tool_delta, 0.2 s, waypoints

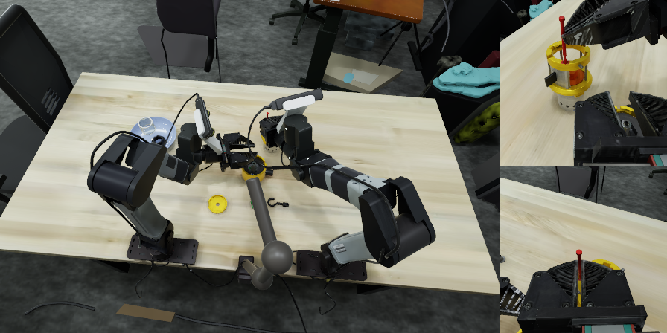R 72 665 557, -34 34 88, 94 1 35, 4. L 24 717 478, 95 17 27, 27 0 -96, 26. Camera 846, 2 87 50, 100 -2 0

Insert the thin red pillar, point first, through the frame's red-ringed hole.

R488500504499497501496 L500500500500500500501
